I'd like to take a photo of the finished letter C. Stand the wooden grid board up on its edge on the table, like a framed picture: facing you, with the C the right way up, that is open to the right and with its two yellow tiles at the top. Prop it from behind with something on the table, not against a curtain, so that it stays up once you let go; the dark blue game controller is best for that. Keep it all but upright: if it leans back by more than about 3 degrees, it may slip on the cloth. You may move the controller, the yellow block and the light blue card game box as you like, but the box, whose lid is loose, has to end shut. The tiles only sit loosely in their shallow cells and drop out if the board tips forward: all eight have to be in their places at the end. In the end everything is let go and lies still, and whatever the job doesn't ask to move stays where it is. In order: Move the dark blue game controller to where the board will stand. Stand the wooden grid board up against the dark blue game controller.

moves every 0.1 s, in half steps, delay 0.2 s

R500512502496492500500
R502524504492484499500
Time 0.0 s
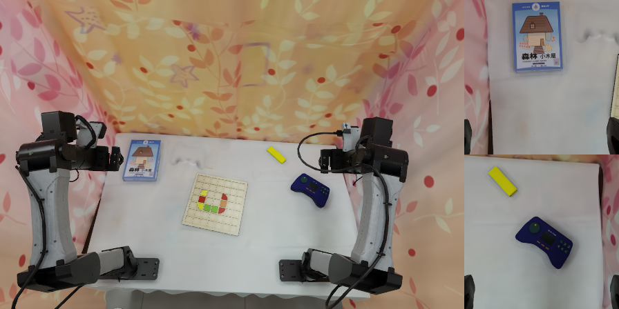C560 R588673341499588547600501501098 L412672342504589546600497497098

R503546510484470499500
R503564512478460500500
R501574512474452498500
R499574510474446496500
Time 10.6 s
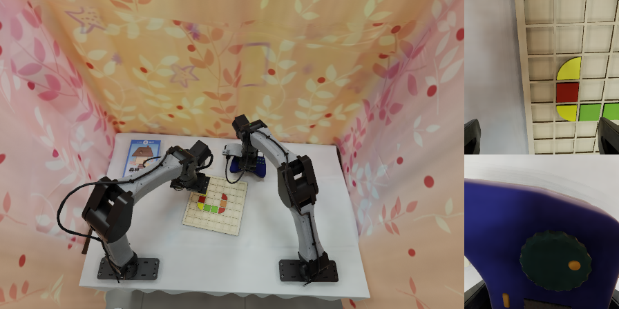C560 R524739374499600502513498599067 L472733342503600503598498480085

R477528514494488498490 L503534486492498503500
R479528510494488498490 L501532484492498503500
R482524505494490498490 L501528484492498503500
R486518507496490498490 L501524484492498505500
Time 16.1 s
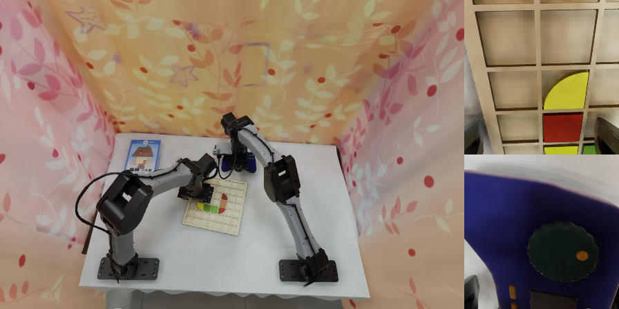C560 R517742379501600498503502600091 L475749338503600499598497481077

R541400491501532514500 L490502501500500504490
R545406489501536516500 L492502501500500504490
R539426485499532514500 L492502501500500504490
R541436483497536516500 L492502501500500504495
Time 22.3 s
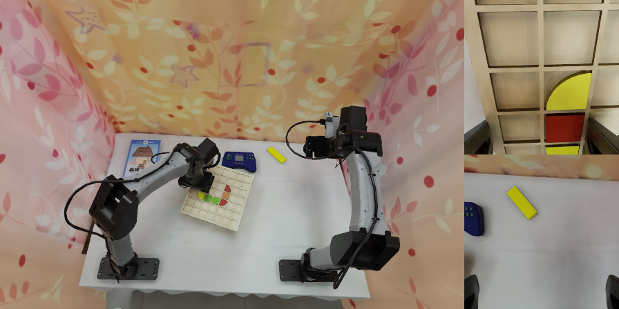C560 R580685359488588547599511504091 L478725344505600504593497465067

L519444515515554513500
L525448512519552515500
L527448516523550514500
L529452520527548516500
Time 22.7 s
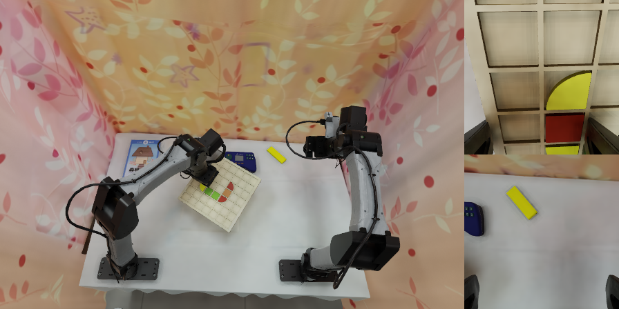C560 R580685359488588547599511504091 L483715348504599513582504443067

L532452524529546518500
L532454526533544520500
L534454528535542520500
L534456528537538519500
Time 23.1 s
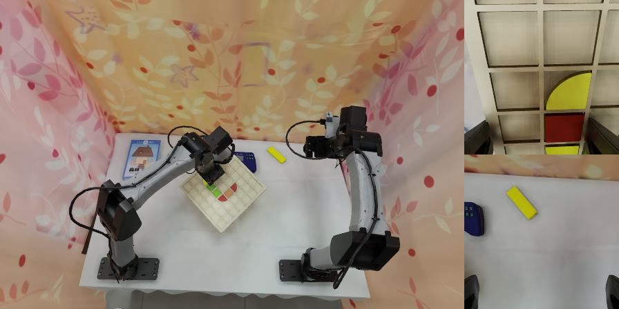C560 R580685359488588547599511504091 L489707351503597525566517427067

L538454531541536519500
L542454533543534519500
L545454535546534521500
L545456535548532521500
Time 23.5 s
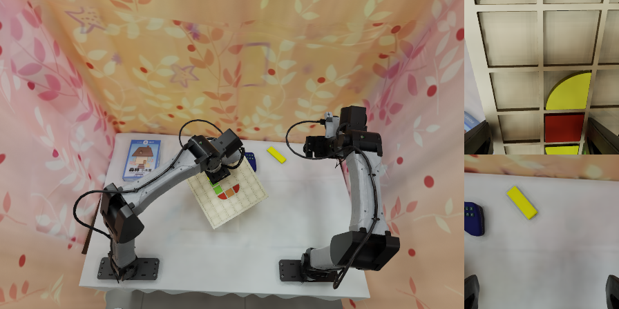C560 R580685359488587547599511504091 L494701353501591540548535420067

L545456535550530521500
L545456535550526523500
L544460533552524522500
L542466533552522524500
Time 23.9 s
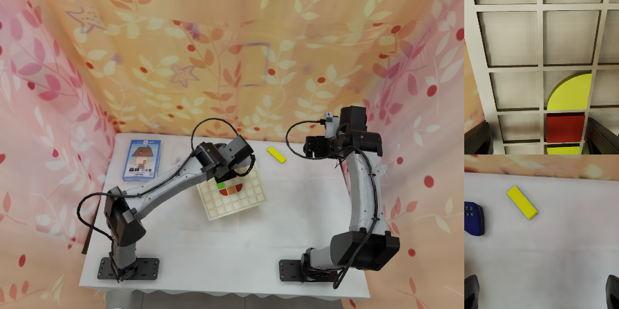C560 R580685359488588547599511504091 L501695355501582557529555422067

L540470531552520526500
L538476531554516526500
L538478531558514524500
L536488532560510520500
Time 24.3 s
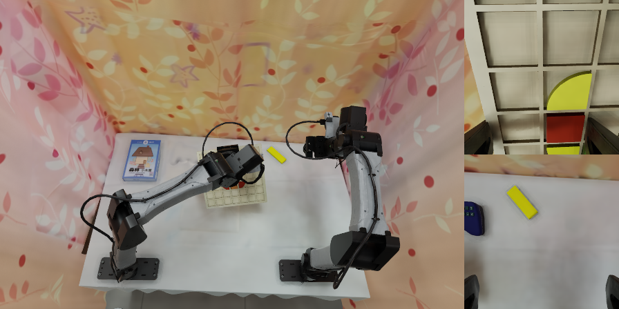C560 R580685359488588547599511504091 L508692358501568573511573432067

L534488532561506516500
L530484534565502507500
L529480536566498499500
L520470531554496492500
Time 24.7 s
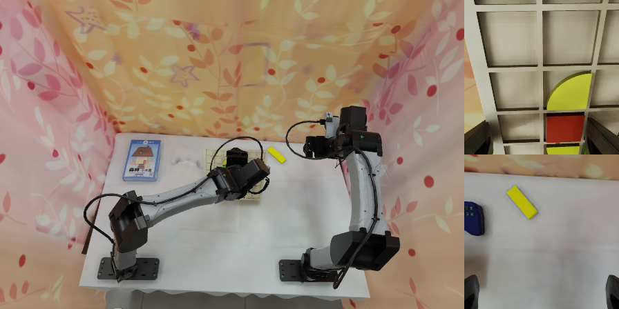C560 R580685359488588547599511504091 L513697360500550586494586450067

L518468529547494489500
L516470525543494485500
L510482521537494487500
L505490516529494490500
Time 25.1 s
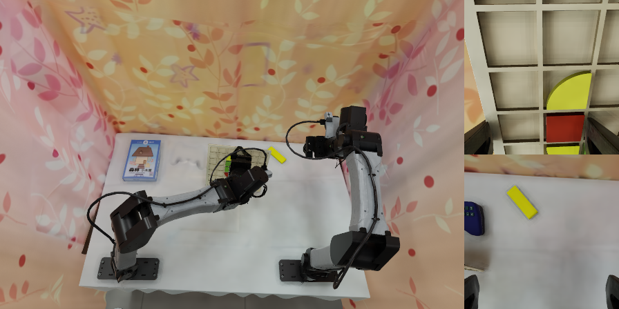C560 R580685359488588547599511504091 L515697364501532595493595468067

L503486514525494490500
L499484514523494488500
L497488514523494488500
L495496514521494488500
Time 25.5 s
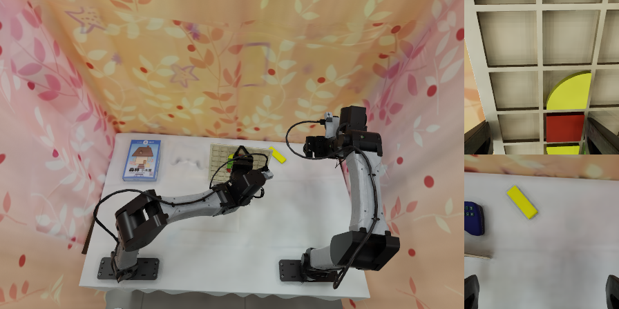C560 R580685359488588547599511504091 L517699366502523597493597477067

L495496512519494491500
L493490509515494489500
L490484507511494489500
L488486507509492491500
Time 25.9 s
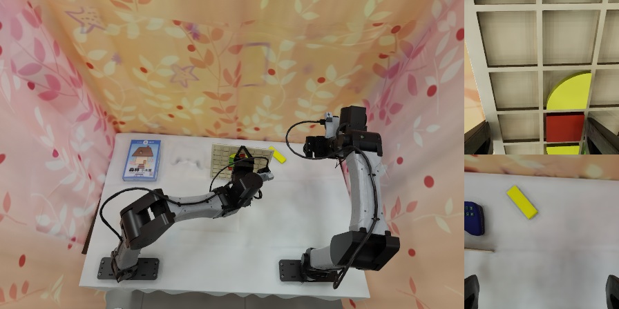C560 R580685359488588547599511504091 L518700366503517599493598483067

L488488505507492491500
L488490505507492491500
L490494505506494494500
L492496505504496494500
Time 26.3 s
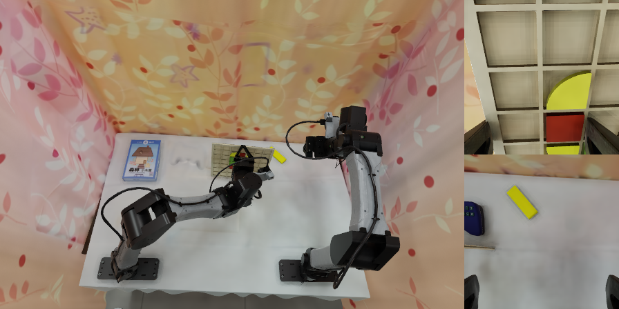C560 R580685359488588547599511504091 L518699367502514599495599486067

L496498502
hold
hold
hold
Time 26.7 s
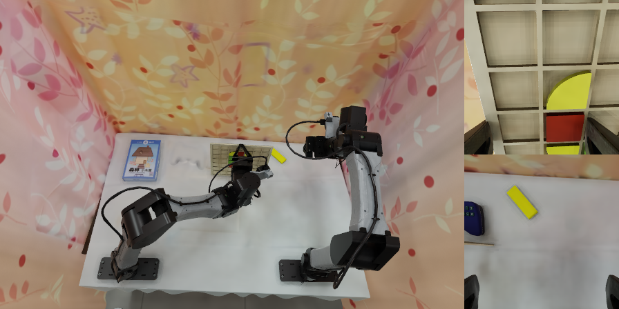C560 R580685359488588547599511504091 L516698367500512599498599488067

hold
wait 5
L499508508502502500500
L497512514504500498500
L497512516
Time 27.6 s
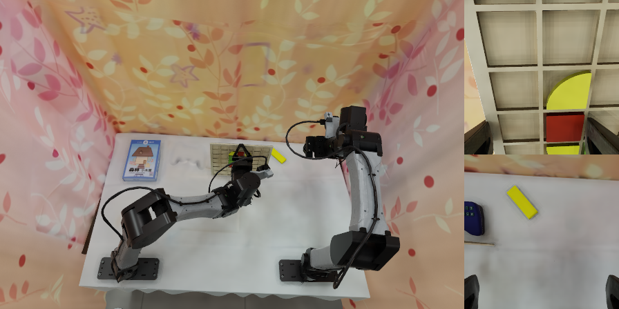C560 R580685359488588547599511504091 L516698367500512599499599488067

L497506516506500498500
L499500516508502497500
L501498516508502495500
L501498516508502497500
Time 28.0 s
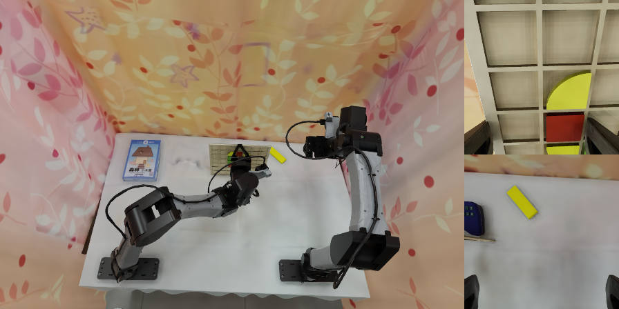C560 R580685359488588547599511504091 L515701369499511599500599489067

L501500512506502498500
L501504512
L501504510
L501504510
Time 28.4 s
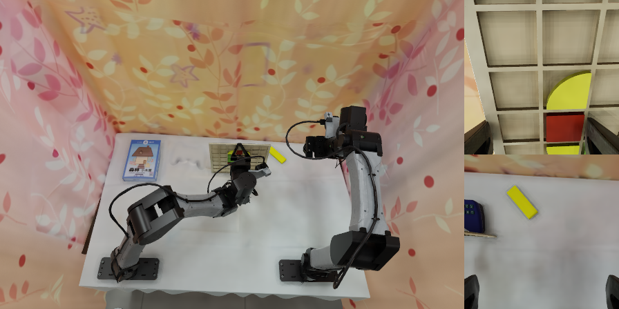C560 R580685359488588547599511504091 L515701371499508600501600492067

L501504510
L499504510
L499504508
L499504508
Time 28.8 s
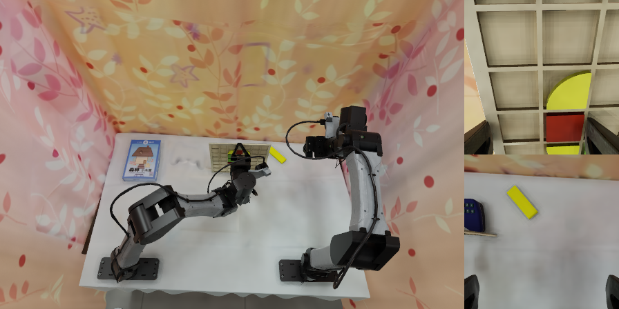C560 R580685359488588547599511504091 L515701371499508600501600492067

L499504508
L500506504
L500506502
L500506502
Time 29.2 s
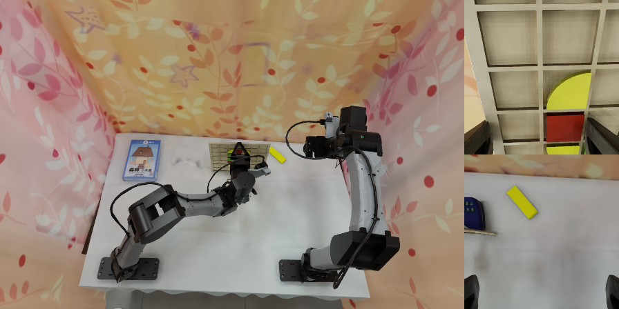C560 R580685359488588547599511504091 L515701372499507600502600493067

L500506502
L500506500
L500506500
L500504500
L500506500
L500504500
L500504500
L500506500
L502506502
L502508504498502502500
L502508504
L502508504
L502508502
L500508500
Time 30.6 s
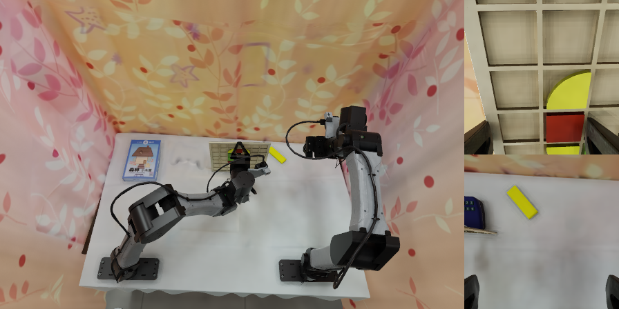C560 R580685359488588547599511504091 L515701372500507600501600493067

L500508500
L500508500
L500508500
L500506500
L500506500
L500506500
L500506500
L500506500
L500506500
L500506498
L500502498498498502520
L500500498498498502520
L500492496498500502512
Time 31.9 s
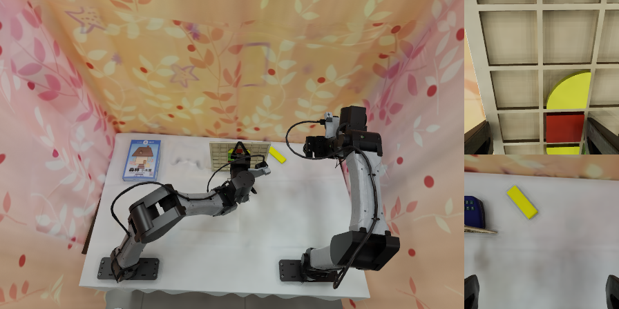C560 R580685359488588547599511504091 L516702372500508600502600492074

L503478490
L503478488
L503478486500500506500
L501478486501500508500
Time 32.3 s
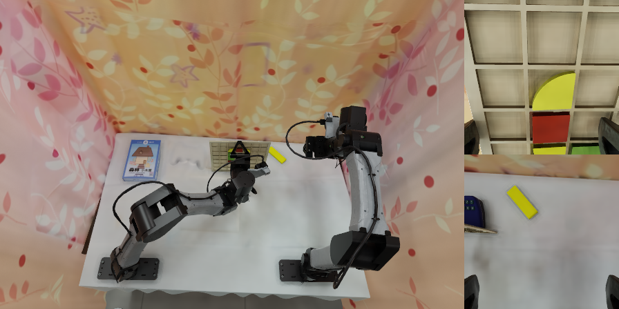C560 R580685359488588547599511504091 L516704373501508600504600492086

L501478486501500508500
L501478486501500508500
L501478486501500508500
L501478486501500508500
L499478488501498508500
L497480490500498506500
L499480492
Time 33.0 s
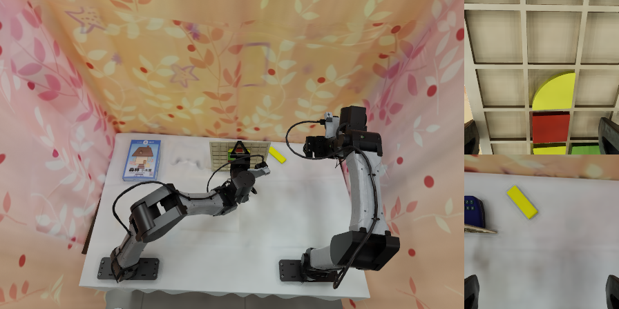C560 R580685359488588547599511504091 L515704373500509600502600491086

L502480496
L502480498
L502480500504502494500
L504480500506502494500
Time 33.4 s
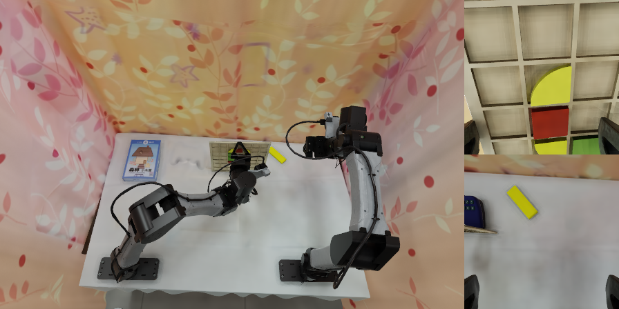C560 R580685359488588547599511504091 L515704372499510599498599490086

L504482500506502494500
L504486500504502494500
L504488500504502494500
L502492500502502494500
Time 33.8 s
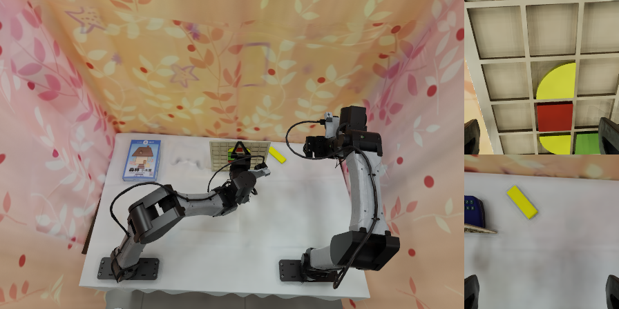C560 R580685359488588547599511504091 L515702372499509600498600491086

L502496500
hold
hold
hold
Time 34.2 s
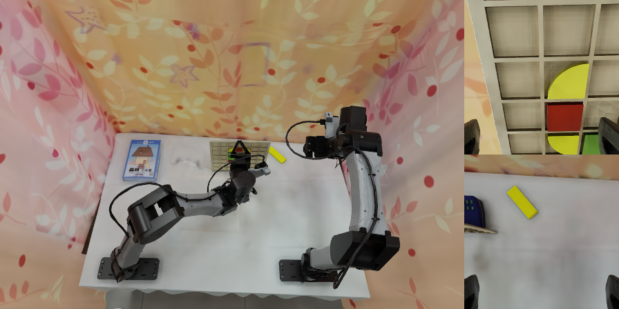C560 R580685359488588547599511504091 L515701372499508600500600492086

hold
hold
hold
hold
hold
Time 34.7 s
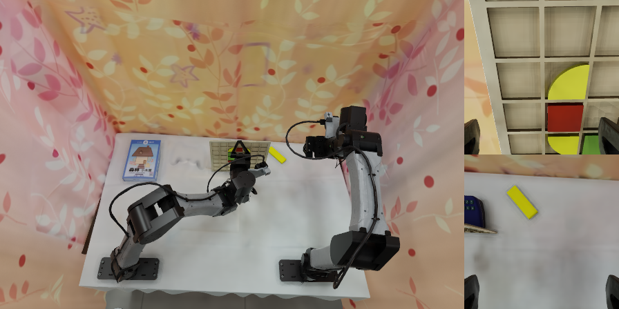C560 R580685359488588547599511504091 L515701372500508600501600492086

hold
L500504506498498502495
L499504512498498502495
L499506512498500502493
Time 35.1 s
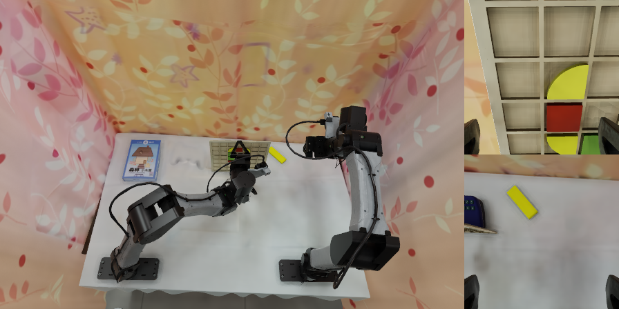C560 R580685359488588547599511504091 L515701372500508600501600492084

L499504514496500502500
L501504516
L499504518
L499500520
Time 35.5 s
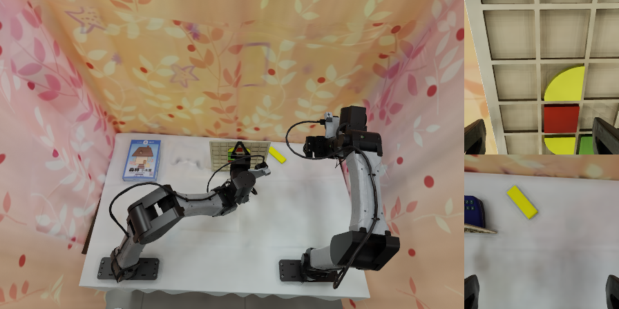C560 R580685359488588547599511504091 L516702371501510600500600490077

L499498518
L499498516
L501498514
L501498514
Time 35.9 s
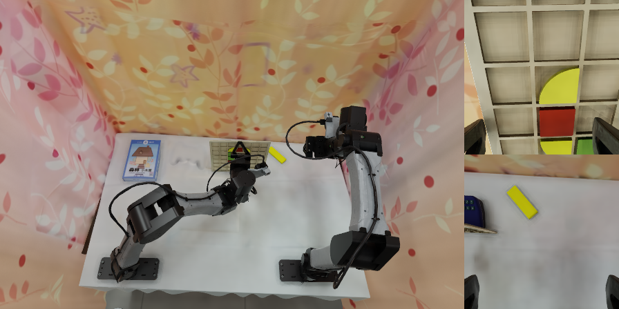C560 R580685359488588547599511504091 L516702372502510599500599490077

L499498514
L499502512
L499508508
L500512504
L502512502
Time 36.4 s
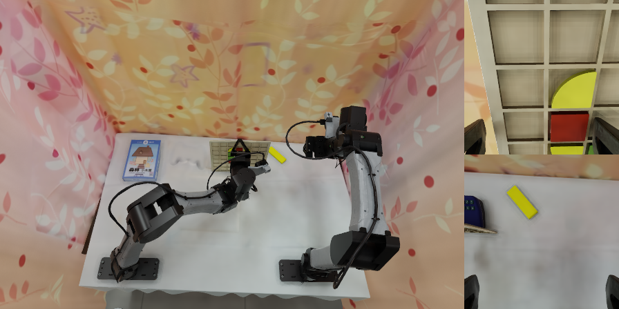C560 R580685359488588547599511504091 L515701374501509600501600491077

L502512502
L502512500
L502508500
hold
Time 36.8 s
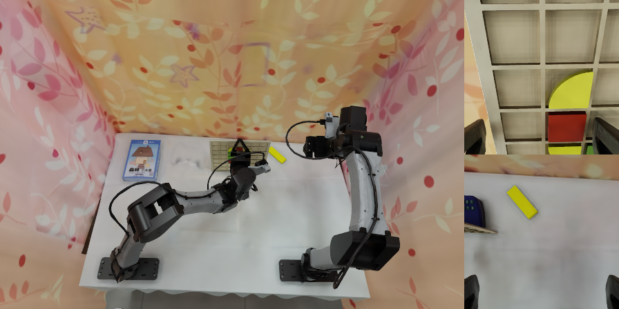C560 R580685359488588547599511504091 L516702374501510599500599490077

hold
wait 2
L500496500500500498495
L500492500500500498495
L500492500498500498494
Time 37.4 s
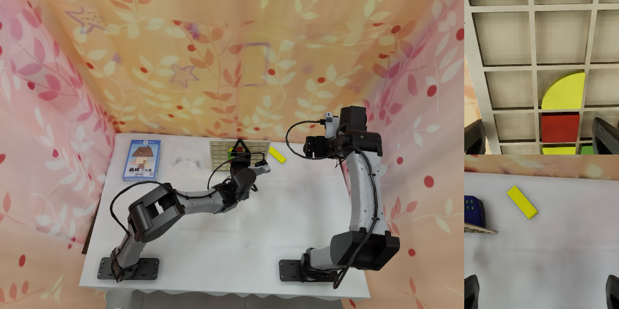C560 R580685359488588547599511504091 L516702374501510599500599490075

L500494500500500498494
L498494500500500500494
L498496498500500500494
L498498498498500502494
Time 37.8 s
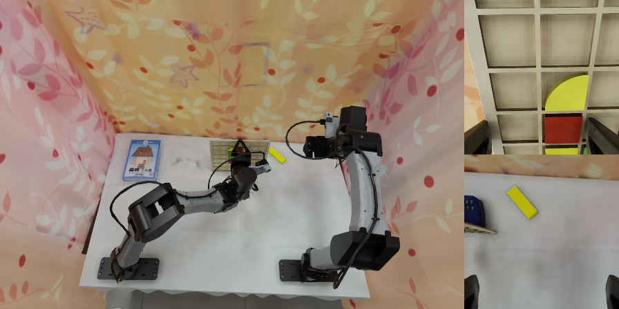C560 R580685359488588547599511504091 L516701374500510599501599490067

L498498498498500502495
L498498498498500500495
L498498498500500502507
hold
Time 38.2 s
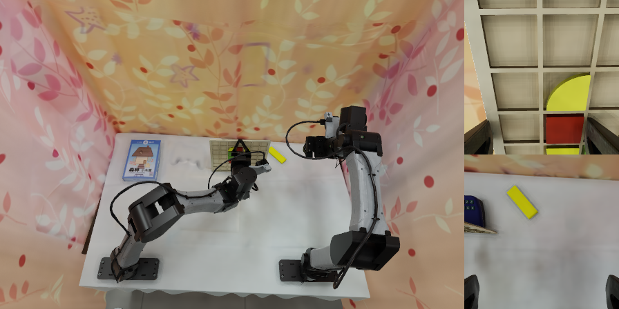C560 R580685359488588547599511504091 L516701374500510599501599490067

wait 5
L498496498502500500500
L498498500504500502500
L500498500506500502500
L500500504508500499500
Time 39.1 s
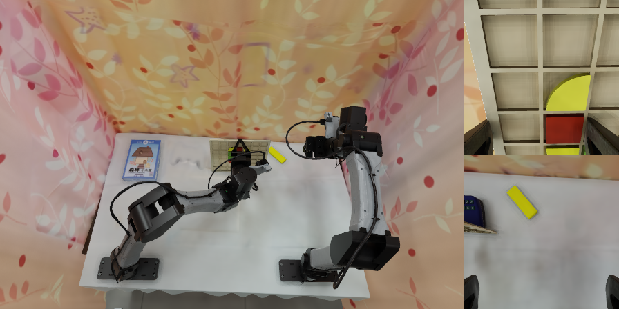C560 R580685359488588547599511504091 L516701374500510599501599490067

L502502506510500499500
L503506510510500499500
L505512514508500497500
L505514514506500496500
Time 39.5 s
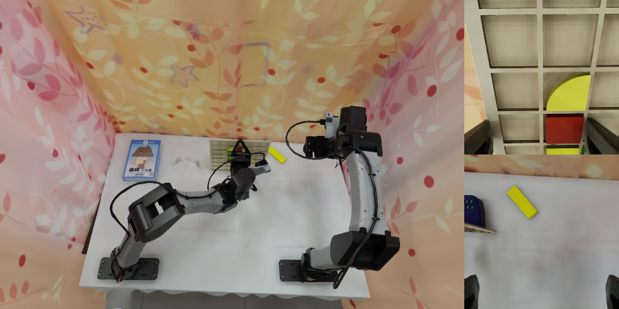C560 R580685359488588547599511504091 L516701374501508600499600492067

L503514512504500496500
L503514512
L501514512
L501514512504498496500
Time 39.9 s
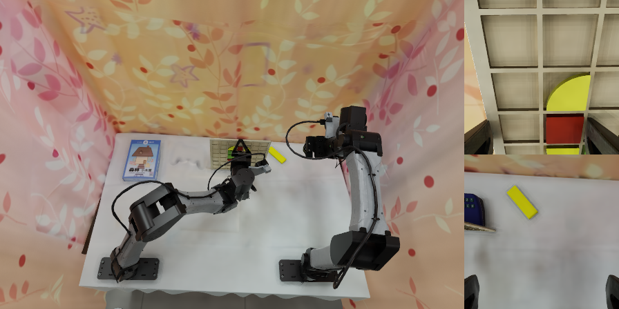C560 R580685359488588547599511504091 L516701374501507600498600493067

L501514512504498496500
L501512510
L502510506
L504508502
L504508502
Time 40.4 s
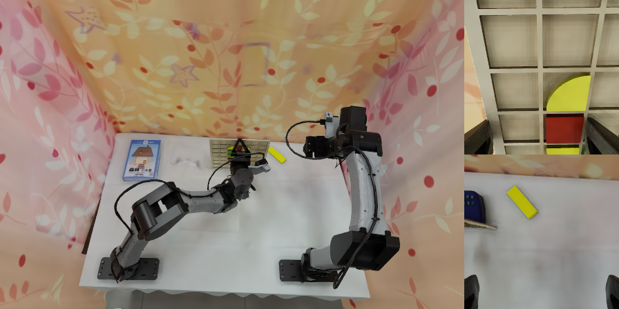C560 R580685359488588547599511504091 L516701375501505600501600495067

L502508502
L502508502
L502508500
L502508500
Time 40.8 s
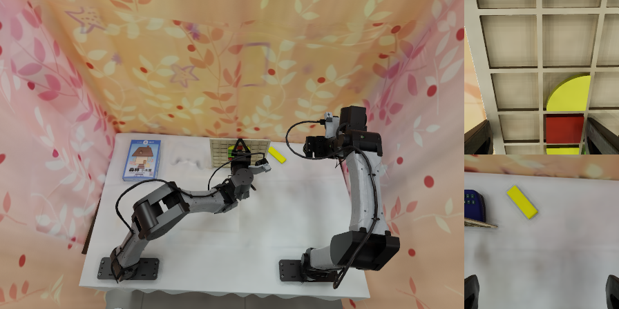C560 R580685359488588547599511504091 L516701376500504600501600496067

L500508500
L500508500
L500508500
L500508500
L500508500498502500520
L500508500498502500520
L500502498500500500512
L500490496
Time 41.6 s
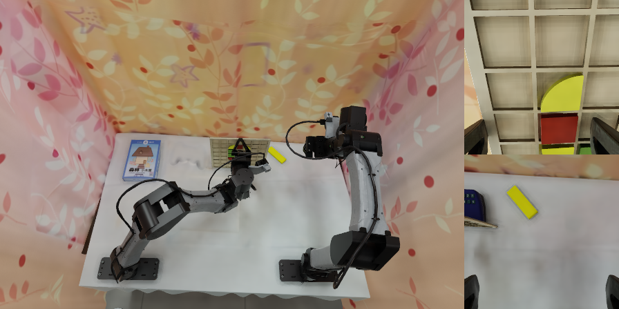C560 R580685359488588547599511504091 L516704376501506600500600494086

L498490496
L500490496
L500490496
L500490496
L500490496
L500490496
L498490498
L496490498
L498492498
L498492498
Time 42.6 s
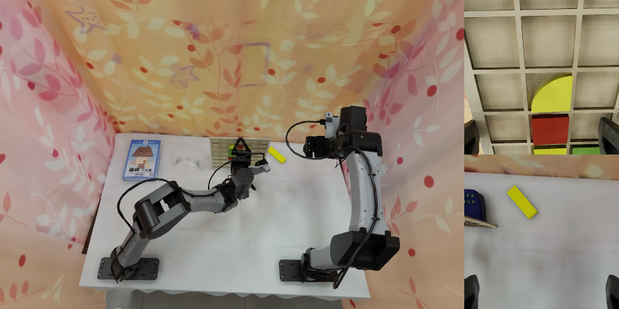C560 R580685359488588547599511504091 L516704376501506600500600494086

L498492500
L498492500
L498492500
L498492500
L498492500
L500492500
L498486498
L498482498
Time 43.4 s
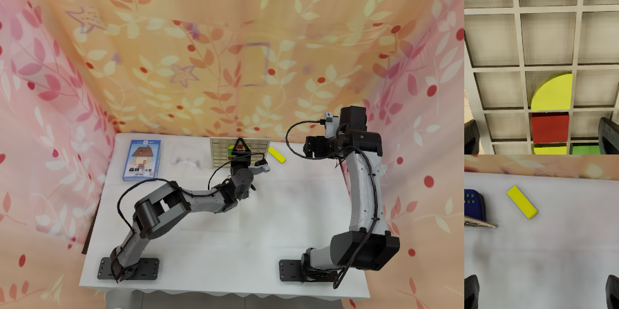C560 R580685359488588547599511504091 L516704376501505600500600495086

L498480496
L500480496
L500488496
L502496498
hold
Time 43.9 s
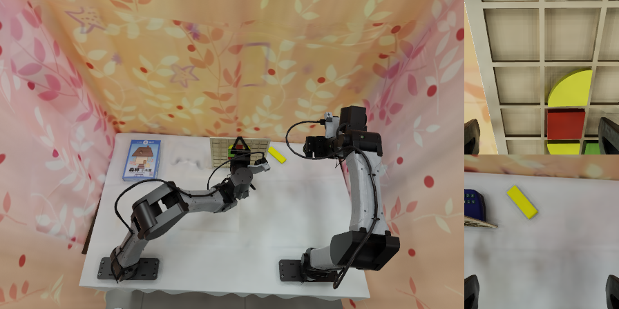C560 R580685359488588547599511504091 L515700376500504600502600496086

hold
hold
hold
hold
hold
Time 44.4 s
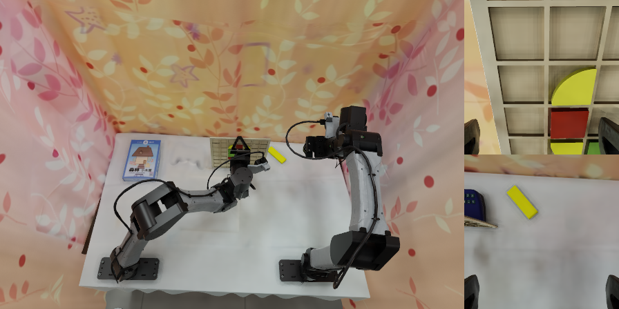C560 R580685359488588547599511504091 L515701376500505600501600495086

L502498498
L502496498
L502496498
L502498498
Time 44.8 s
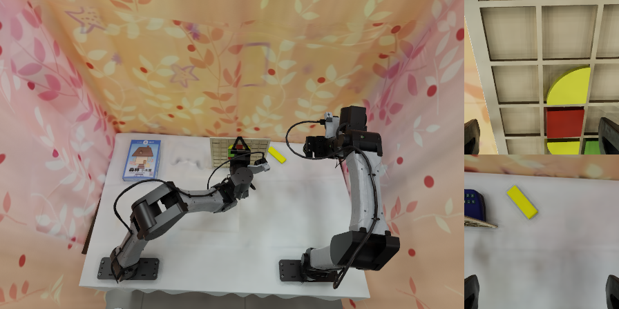C560 R580685359488588547599511504091 L515701376500505600500600495086

hold
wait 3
L499500490
L498500478
L491496457
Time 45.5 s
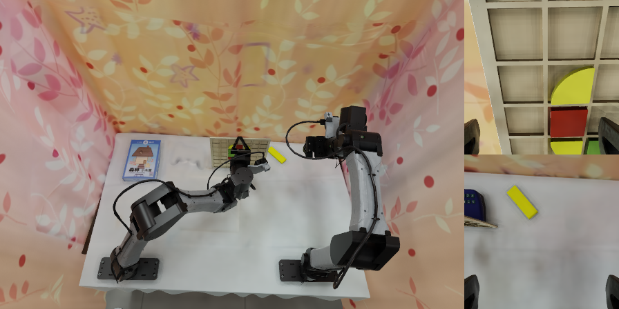C560 R580685359488588547599511504091 L515701376501505600500600495086

L482488441
L460478441
L440468446504496494500
L431466457503494492500
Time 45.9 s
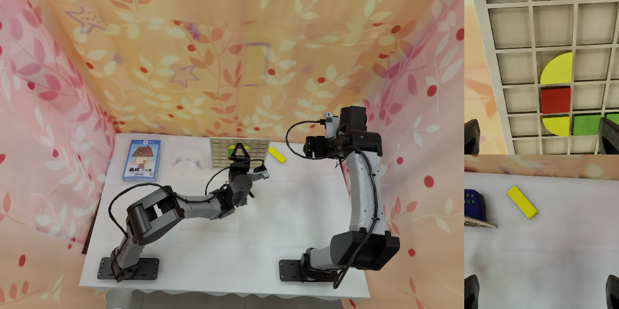C560 R580685359488588547599511504091 L514701366503507600497600494086

L424464471503494492500
L422466479502496494500
L421470488502496496500
L421470494
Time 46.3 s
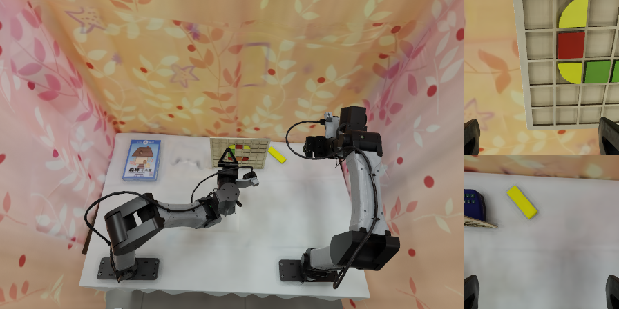C560 R580685359488588547599511504091 L502695359503506600499600494086

L420474502
L424480505
L450490506
L462496507
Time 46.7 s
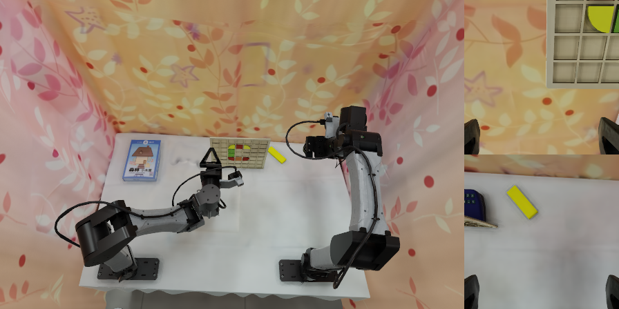C560 R580685359488588547599511504091 L488688357500504600503600496086

L469502508496502506500
L465504509496502506500
L467502508496500506500
L474502506496500506500
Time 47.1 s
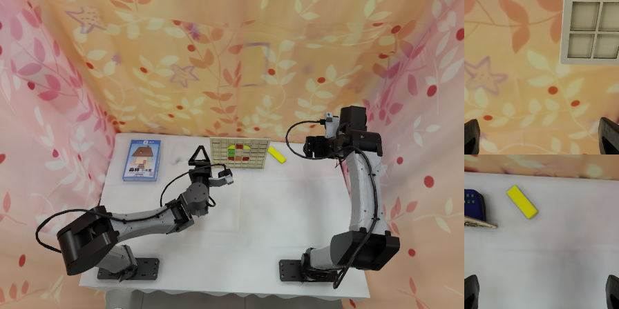C560 R580685359488588547599511504091 L482686357501504600503600496086

L480506507496500506500
L482508507496500506500
L480508507496500506500
L480506507496500506500
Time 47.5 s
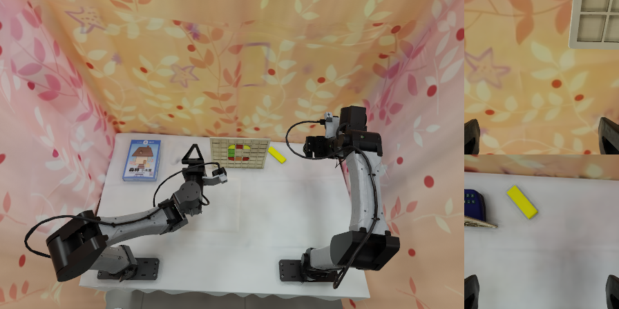C560 R580685359488588547599511504091 L479684357501504600504600496086

L482506507496500506500
L488508507496500506500
L494514506496500506500
L496514506496500506500
